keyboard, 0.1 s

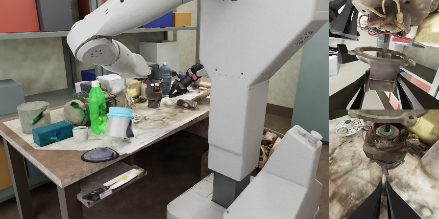R 30 406 1431, -75 62 -24, -30 1 95, 9. L -60 271 1399, 24 20 95, -97 13 21, 53. Camera 463, 0 32 95, 100 0 0

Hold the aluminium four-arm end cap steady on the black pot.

R> x4 L> d1 f2 x40
